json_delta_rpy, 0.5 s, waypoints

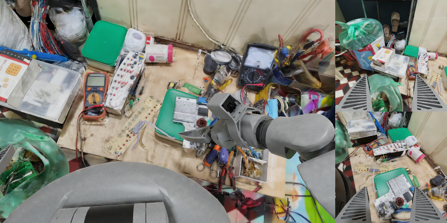R 459 -214 197, 42 39 -82, 75 -66 7, 119. L 361 274 318, 81 1 -59, 2 -100 1, 119. Camera 249 -76 835, 34 -9 -94, -6 -100 7

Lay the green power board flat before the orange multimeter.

{"right": {"position": {"x": 73.2, "y": 22.8, "z": -80.5}, "rotation": {"roll": -5.8, "pitch": 10.5, "yaw": 29.0}}}
